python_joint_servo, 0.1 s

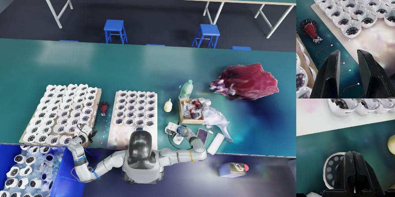R joints -63 -104 86 -18 50 -13 26, 260 -185 101, 46 57 -68, 89 -31 34, 0. L joints 50 64 87 -15 -47 38 -76, 171 318 212, 74 -42 -52, -55 -83 -12, 22. Camera -192 -15 1181, 54 0 -84, 3 -100 3
right.servo_j([-1.096, -1.809, 1.504, -0.316, 0.876, -0.229, 0.461])
right.gripper.move(0.000)
left.servo_j([0.879, 1.120, 1.524, -0.258, -0.819, 0.667, -1.323])
left.gripper.move(0.022)

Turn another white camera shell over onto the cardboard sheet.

right.servo_j([-1.095, -1.809, 1.502, -0.316, 0.877, -0.229, 0.461])
left.gripper.move(0.021)
